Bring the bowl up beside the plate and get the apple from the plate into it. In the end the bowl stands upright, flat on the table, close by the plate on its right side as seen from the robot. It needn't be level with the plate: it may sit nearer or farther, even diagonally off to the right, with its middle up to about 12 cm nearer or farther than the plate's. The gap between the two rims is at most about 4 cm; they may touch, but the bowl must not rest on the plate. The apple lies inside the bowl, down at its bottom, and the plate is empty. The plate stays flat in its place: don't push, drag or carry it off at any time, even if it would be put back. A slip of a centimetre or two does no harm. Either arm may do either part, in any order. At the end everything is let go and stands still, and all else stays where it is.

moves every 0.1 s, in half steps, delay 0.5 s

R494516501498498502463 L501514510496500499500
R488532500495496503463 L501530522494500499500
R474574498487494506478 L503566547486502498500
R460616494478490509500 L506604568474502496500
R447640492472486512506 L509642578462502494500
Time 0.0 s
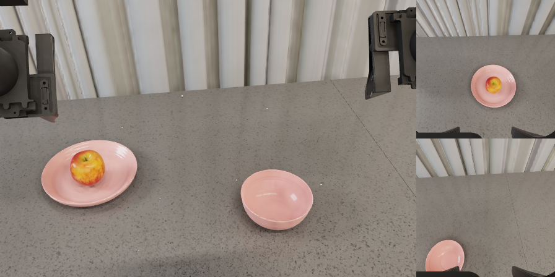C538 R566580376494565575600501507074 L437582363490566574599501512073

R443648490470486514500 L513658579458504494500
R441642487471484516500 L513654575462504494500
R442638485473484516500 L515646573464504495500
R444630484474486514500 L516636567466504495500
R446626482474486514500 L516624567470504496500
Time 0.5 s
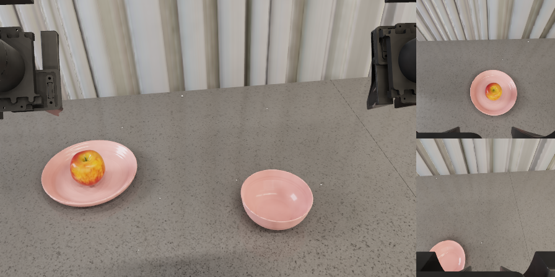C538 R562591378490567573599503510037 L437589373491569572599501511073

R456606483476490511500 L514586553481502495500
R468592483475492508500 L513556538486502496500
R478568483479496507500 L511530522492502497500
R484550485483498506500 L511522510494502497500
R488542484485498504500 L512522502492502497500
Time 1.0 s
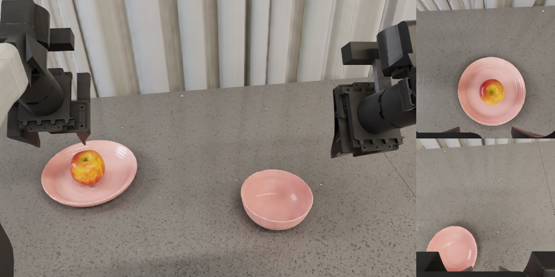C538 R554612378480573565598510518037 L438613387494582557600501509073

R490542484486498502500 L512524500492502497500
R490542486486498502500 L512524500492502497500
R490540486486498502500 L512526498492502497500
R492534489488500502500 L510524498492502497500
R495520491494500501500 L507520497494500497500
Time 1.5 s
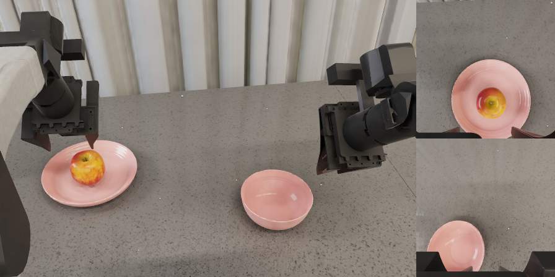C538 R550620378475575561597515521037 L438619393494584554600501509073

R497508495 L503512496
L501508496
L501506496
L501506496
L501506496
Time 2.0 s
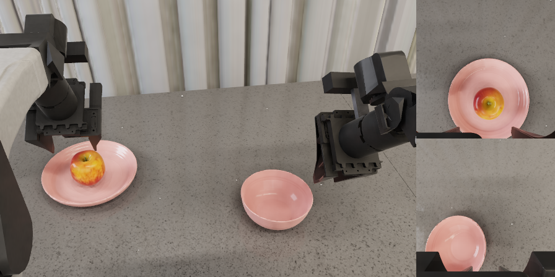C538 R549624376474578557596517521037 L439621393496585552600500508073

L501506496
L501506496
L500504498
hold
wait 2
R497510504 L501510504
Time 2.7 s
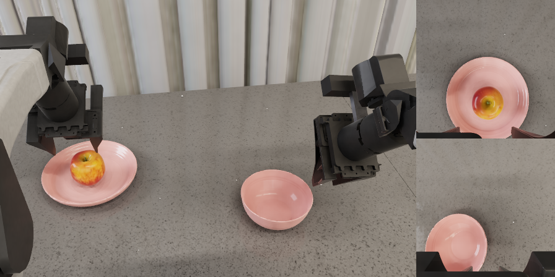C538 R549625376474579556596517521037 L439622393496586551600500508073

R495522509 L505520509
R488548514 L504544517
R485572520 L500562524
R487576520492500499500 L496578524
R491568519490502497500 L495586523494500501500
R495546519494502497500 L495574523
R496532516 L495558523
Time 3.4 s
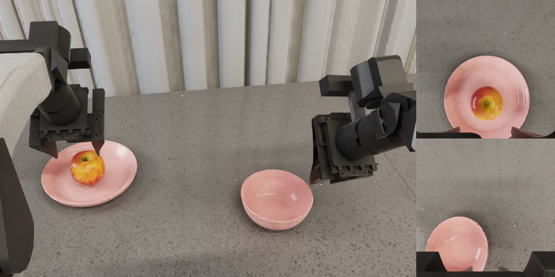C538 R548626378473577558596517522037 L440624394496586552600499508073

R501520508 L495540519
R504514503 L496528516
R504510501 L497518510
R504510501 L497514506
R506510501498502498485 L495508505
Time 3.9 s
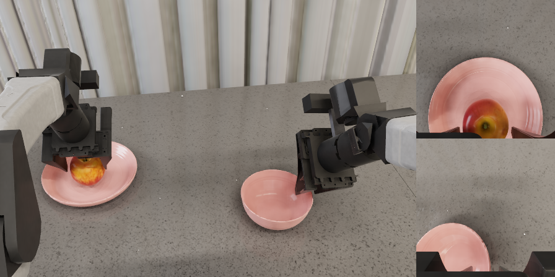C538 R544638383472578556596518523037 L440639399497586551600499508073

R504508499498502498485 L495506505
R504504499498502498494 L495506503
R504502501500502498506 L497506504
L495504503
L495502503
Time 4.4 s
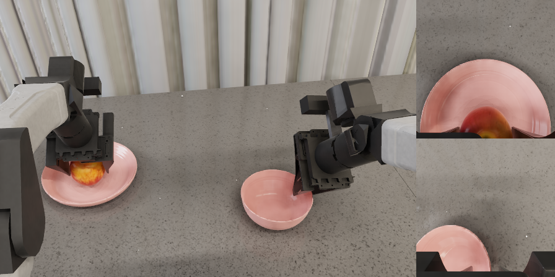C538 R543639383472578556596518523032 L440642401497586551600499508073

R500500500500500500478 L497500504502500500460
R500498500500500500478 L497496504502500500460
R500498500500500502492 L498496502502500500460
L498496500500500500460
R500496500 L498496500500500500460
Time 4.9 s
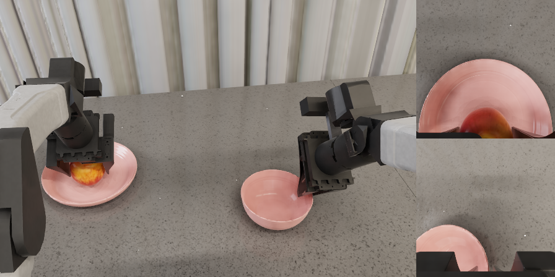C538 R544640383473579556596517522021 L440643401497586550600499508073

R500496500 L498494500500500500460
R502476500 L498472500506500501490
R502454500 L498450498512500502490
R501438504 L499406496522500501490
R498422514508500501497 L499360494532500503490
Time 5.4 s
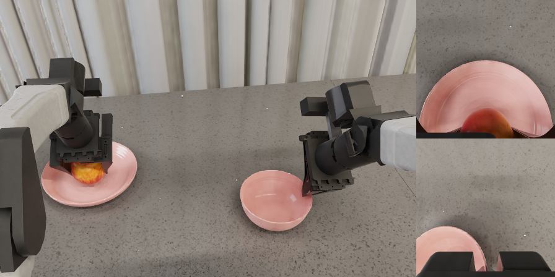C538 R544640383473579556596517522003 L440643402497586551600499508062

R497430520512500502497 L499350494534500503490
R497444522514500502497 L499366494532500503490
R498458516512500502497 L499414496520500501490
R498462514510500501497 L499450496512500502490
R498462514510500501497 L500462498508500501490
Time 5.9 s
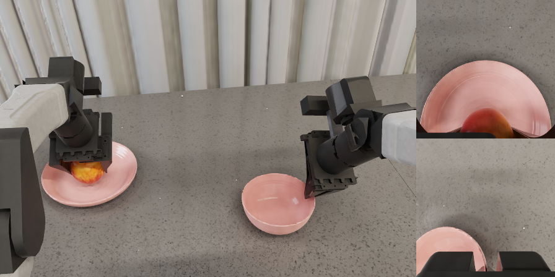C538 R545638381474582551596517521003 L440640402496585553600499508062

R498462514512500502497 L500464498508500501490
R498468512510500501497 L498464498508500501490
R499476506508500501497 L498464498508500501490
R499480504506498501497 L500464498508500501490
R500484502 L500466498508500501490
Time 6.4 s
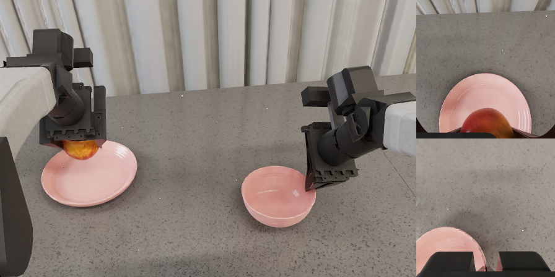C538 R544634382474581552596517521003 L440626401496578562600499508062

R500492502 L498474500506500501490
L500486502
L500496502
hold
hold
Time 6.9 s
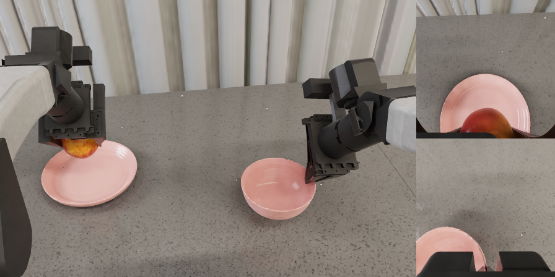C538 R544631383473579555596517522003 L440624401496577564600499508062

R483500506
R466498513500496500497
R425496527500492502497
R395506539496488501497
R378522545490486501497
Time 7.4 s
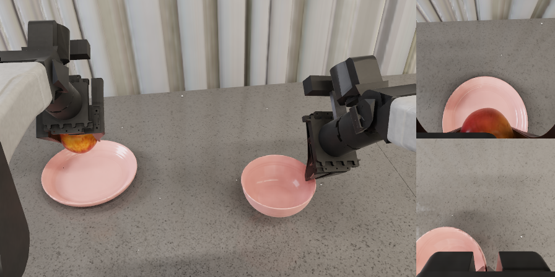C538 R544630383473579556596517522003 L440621401496576565600499508062

R376530544490488499497
R378534547492490499497
R380536547492490499497
R382546547492490499497
R386554546492490499497
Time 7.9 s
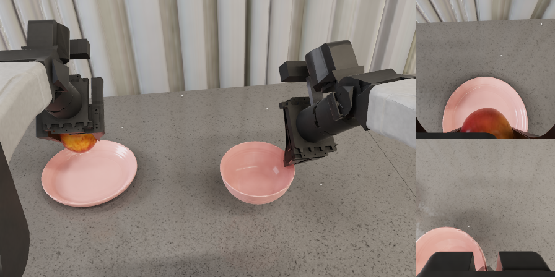C538 R529625389467576556593517532003 L440621401496576565600499508062

R412574533492494497497
R436588523492498497497
R466584513490502497497
R480572509492502499497
R489552506494504499497
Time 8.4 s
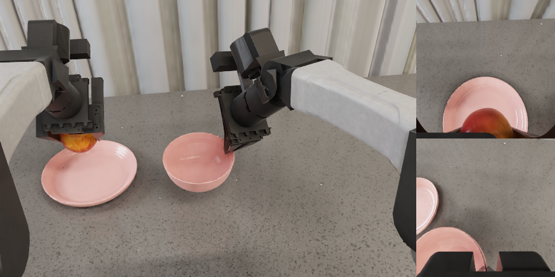C538 R505626398462576552589517542003 L440621401496576565600499508062

R492542501494502499497
R497546495490502497497
R497546495490502497497
R497546495490502497531
R497546495490502497531
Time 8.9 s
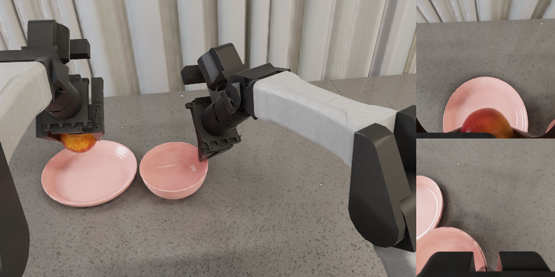C538 R495634403460576551588517545003 L440621401496576565600499508062

R497542495492502497525
R497532495494502497500
R501504494498500500500
R503480492502500502500
R507442491509500507500
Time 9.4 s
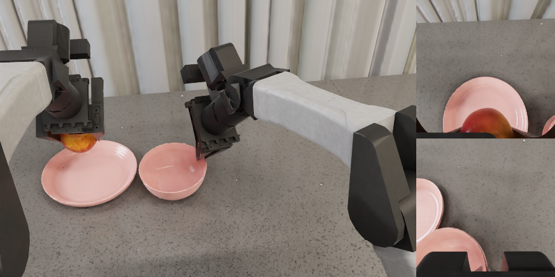C538 R495635403460577550588517544030 L440621401496576565600499508062

R508404489517500511500
R516368486522502513500 L519498495500504500490
R522336485530502517500 L540494490500508500490
R559352472527508508539 L582488478500514498490
R593386461523514495540 L614480464500520498490
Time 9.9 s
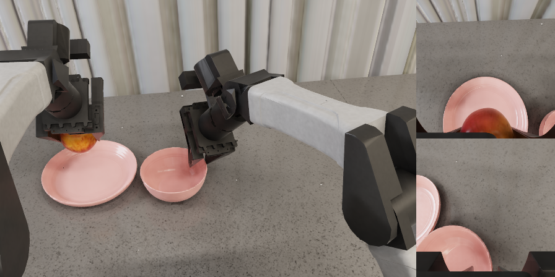C538 R494638403461578549588518543034 L440621401496576565600499508062

R618422455516520486526 L632480453501522496490
R636444457513524480500 L635486445501520496490
R635452461511524477500 L623504445499516496490
R627450464511522477500 L613518448497512495490
R597454472513516482500 L581522459497508495490
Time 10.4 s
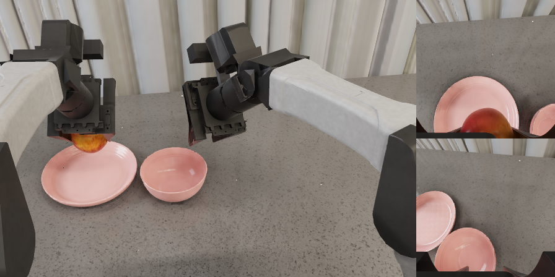C538 R497620399457570557588518544058 L448621401499576565600500502062

R574462479510512487500 L553516469
R551472485507508491500 L521508481
R536480489505504495500 L504502486
R528482490505502497500 L498500490
R526480490 L498500488
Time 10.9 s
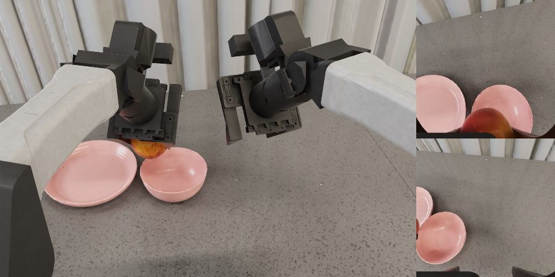C538 R520611391475571566595505531074 L478619392512576564598499482062

R524478491 L498500488
R524478491507502497500 L498502488
R519478493 L499500490
R511486496 L501502494
R504496499
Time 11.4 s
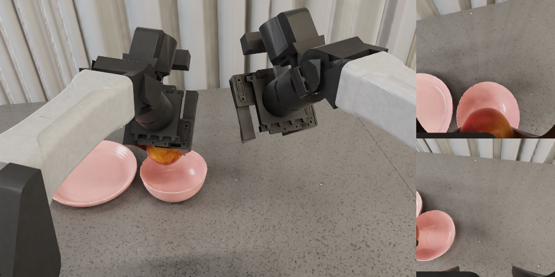C538 R523611390479571567596502529074 L481620391512576564598499483062

R502506500
R500506500
R500506500
hold
hold
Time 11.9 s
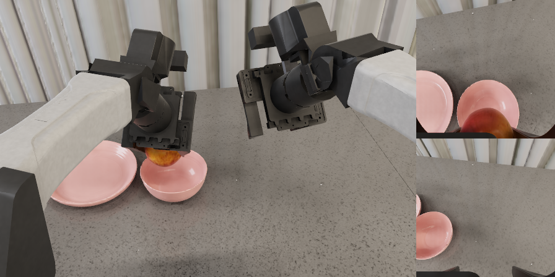C538 R526607389480569570596500528074 L480620390512575565599498484062

hold
L504518511494502501490
L507536521490502502490
L513560534483502506490
L516584545479502507490
L516588543479502507490
L511584532481502505490
L510574526483502504490
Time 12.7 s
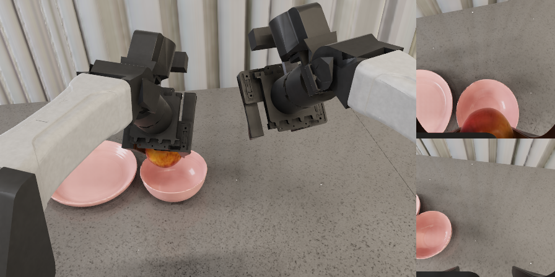C538 R526608389480569570596499528074 L481620390512575564599498484062

L509560522487502504490
L508552517490502502490
L504536513492502501490
L504524513
L504518513
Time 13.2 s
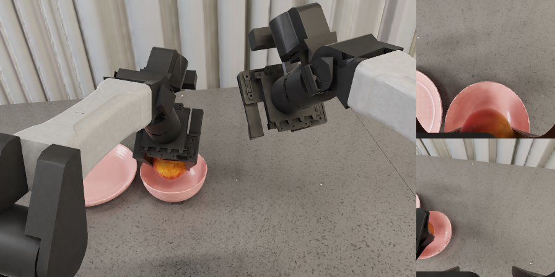C538 R526608389480569570596499528074 L482636395509583554599500484062

L504516513
L504516513496502501514
L504516513496502501513
L503516507496502499512
L502510500
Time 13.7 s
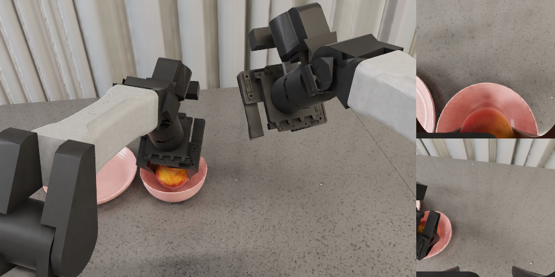C538 R526608389480569570596499528074 L483640396508585552599500484062

L500484500502500498500
L500462500508500497500
L498424498517500494500
L499388494525500492500
L493360465527500492500
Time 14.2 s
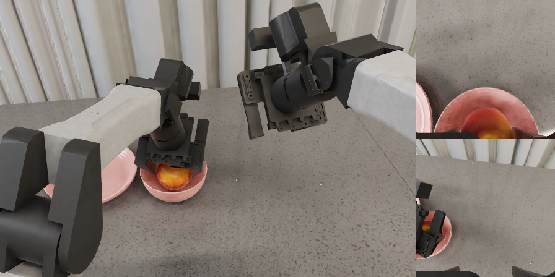C538 R526608389480569570596499528074 L483641397508586551599500484075

L490350434527500494500
L484374405519500497500
L484408390512500500500
L483448411
L484470433
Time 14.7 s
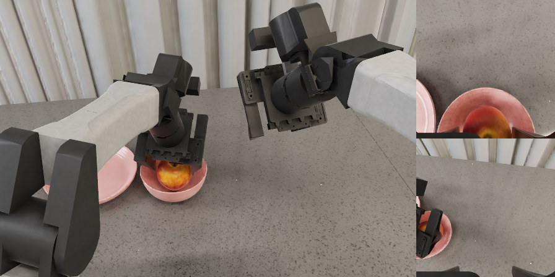C538 R526608389480569570596499528074 L483636397509583555599499484074

L486488459
L488500472
L491502480
L491500480
L491498480
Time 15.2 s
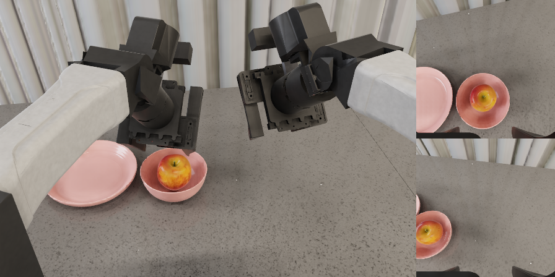C538 R526608389480569570596499528074 L482613382513576564598498482074

L493498481
L494494487
L495494491
L497498495
hold
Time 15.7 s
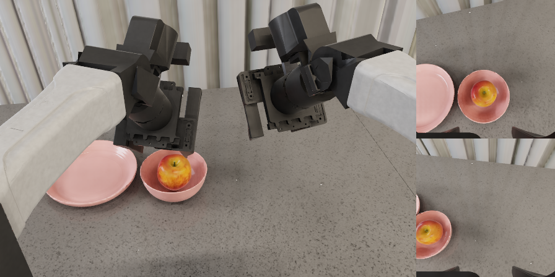C538 R526608389480569569596499528074 L481612380512576563598499482074

hold
hold
hold
hold
hold
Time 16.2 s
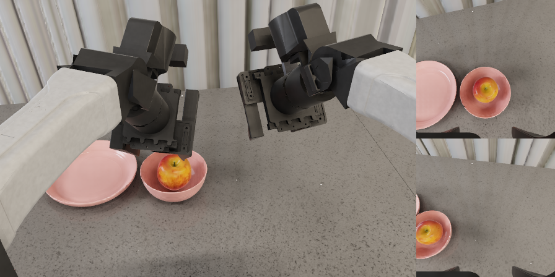C538 R526608389480569569596499528074 L480611378511576564599499484074

hold
hold
hold
hold
hold
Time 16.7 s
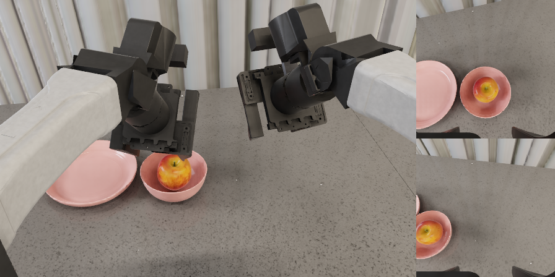C538 R526608389480569569596499528074 L480612378511576564599499484074

hold
hold
hold
hold
hold
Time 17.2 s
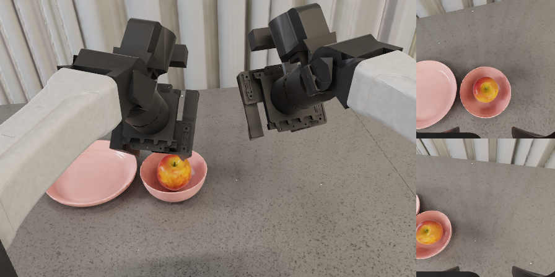C538 R526608389480569569596499528074 L480612378511576564599499484074

done
